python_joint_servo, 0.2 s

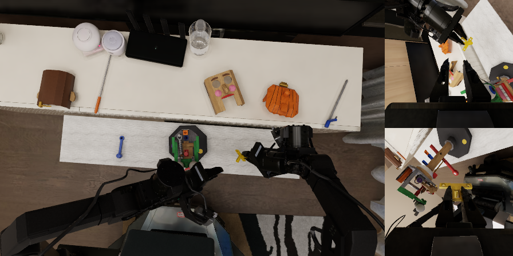R joints 6 98 -75 38 39 43, 346 -200 130, 2 65 -76, -61 -60 -52, 13. L joints -62 104 -78 -6 4 93, 306 -101 245, 28 -80 -53, -55 32 -77, 23. Camera 384 -34 870, 5 1 -100, 8 -100 -1
right.servo_j([0.104, 1.712, -1.305, 0.661, 0.677, 0.743])
right.gripper.move(0.013)
left.servo_j([-1.078, 1.811, -1.355, -0.112, 0.064, 1.622])
left.gripper.move(0.023)

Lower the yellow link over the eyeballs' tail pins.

right.servo_j([0.116, 1.671, -1.361, 0.750, 0.767, 0.818])
right.gripper.move(0.000)
left.servo_j([-1.083, 1.818, -1.353, -0.131, 0.069, 1.625])
left.gripper.move(0.024)
